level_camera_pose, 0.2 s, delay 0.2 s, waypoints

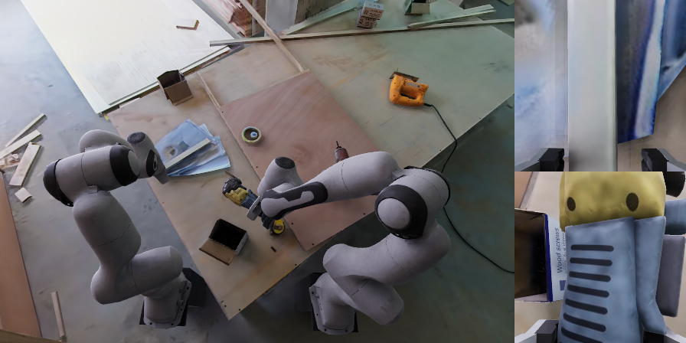R 30 1079 380, -28 92 -26, 51 37 77, 52. L -446 1189 601, 1 100 -2, 62 -2 -79, 54. Camera 1224, 2 89 45, 100 -2 0
R508770345472592474551537577052 L388797400501600498562498421054

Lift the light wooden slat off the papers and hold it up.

R517761356469593479555536575011 L389800403500600500562500422056
